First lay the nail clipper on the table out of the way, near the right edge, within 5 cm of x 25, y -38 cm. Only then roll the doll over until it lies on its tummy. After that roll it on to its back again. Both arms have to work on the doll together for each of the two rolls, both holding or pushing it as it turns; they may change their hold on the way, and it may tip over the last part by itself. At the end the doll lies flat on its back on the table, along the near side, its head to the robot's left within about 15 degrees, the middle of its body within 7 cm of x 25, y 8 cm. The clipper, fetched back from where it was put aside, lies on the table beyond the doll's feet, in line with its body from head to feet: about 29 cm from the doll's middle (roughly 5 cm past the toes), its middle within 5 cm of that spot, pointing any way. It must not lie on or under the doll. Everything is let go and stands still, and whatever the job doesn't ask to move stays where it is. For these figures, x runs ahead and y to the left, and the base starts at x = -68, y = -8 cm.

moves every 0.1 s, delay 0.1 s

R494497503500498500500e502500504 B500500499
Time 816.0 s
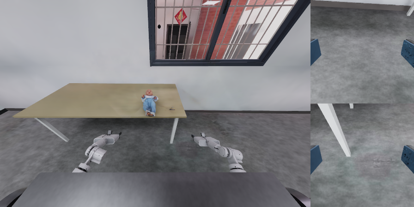C540 R602700368498569573600503500094e607644242 L401694369502565576600496501094e394644240 E500539

R472489510500491501500e506498513 L503498502
R450479519500483501500e512496527 L503498502
R433469521499475500500e518492539 L501498501
R424464515498469497500e523486549 L501498501
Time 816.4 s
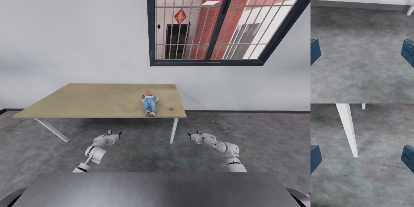C540 R588695373485570570598503518094e611642250 L400694369502565576600496501094e394644240 E500539

R426463503497464493500e528479555 L502498501
R438466488496461489500e532471558 L502498501
R458472474494460485500e534463557 L501499501
R483479464492461481500e534456554 L501499501
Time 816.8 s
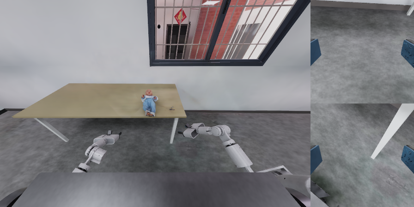C540 R561681372461577550575495566094e623632272 L400694369502565576600496501094e394644240 E500539

R510484458491464478500e534451547 L502498501
R532486456490468477500e534448539 L502498501
R547487457489473478500e531449530 L501498501
R554486461488478480500e527453522 L502499501
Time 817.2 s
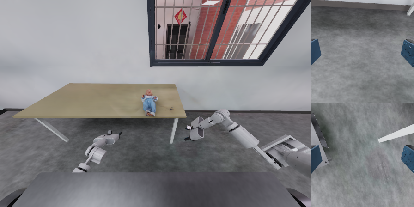C540 R568674354471594519530489595094e637612290 L400694369502565576600496501094e394644240 E500539

R551485467489484484500e522460514 L502499501
R540487475492489488500e517470508 L501498502
R524492484495494493500e510483504 L501498502
R507497494498497498500e503494501 L502499501
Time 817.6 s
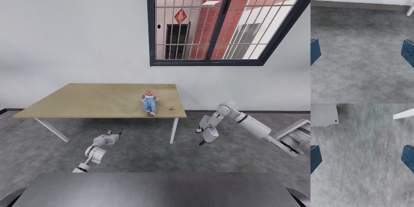C540 R588669343490600502508499600094e645597296 L400694369502565576600496501094e394644240 E500539

R499501497 L502498501
R498502497 L502498501
R497501497 L502499501
R497501498
R497501498 L501498501
R497501497 L501498501
R497502497 L501499501
R497502498 L502499501
R498501498 L502498501
R498501497 L502498501
R497501497 L502499501
R497501498 L502499501
R497502498 L501498501
R497502497 L501498501
R497501497 L502499501
R497501497 L502498502
R497501498 L502498502
R498502498 L501499501
R499501498
R498501498 L502498501
R498501499 L502498501
R498501499 L502499501
R499501498 L502499501
R498501498 L501498501
R498501499 L501498501
L502499501e500500501
L503500502500502500500e498500503
R498500498 L504501502499504500500e494499506
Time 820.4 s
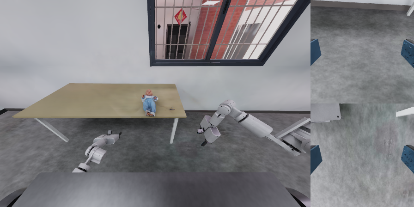C540 R589668342492600501507500600094e646596297 L401694369502565576600497500094e394644240 E500539

R498500498 L504501502498505500500e490498508
L505501503497507501500e487498511
L506502503496509501500e485497513
L507501502496511501500e483496514
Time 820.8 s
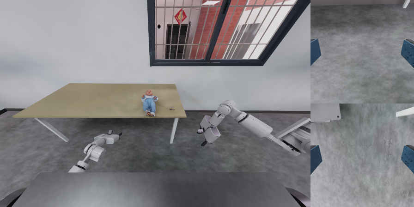C540 R589668342492600501507500600094e646596297 L402695370507568573600499491094e389643243 E500539

L508501502496512501500e480494515
L509500500496514501500e478493517
L510498498495516501500e476491518
L510497497495516501500e475489519
